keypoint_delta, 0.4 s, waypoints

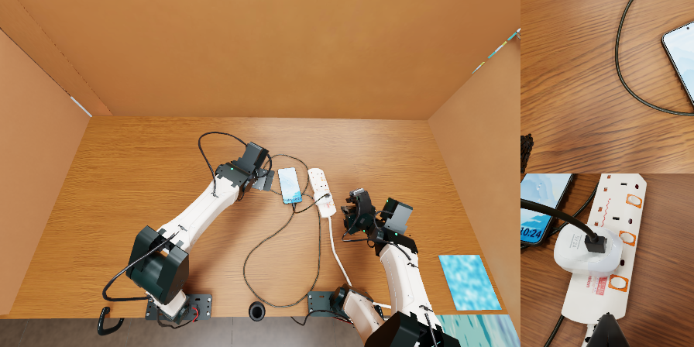R 300 743 230, -30 71 64, 93 6 37, 0. L -9 706 342, 17 86 48, 96 -2 -29, 95. Camera 851, 1 90 44, 100 -2 0

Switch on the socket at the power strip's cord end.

R508480497487490503493487511 L499497500495500500504499499
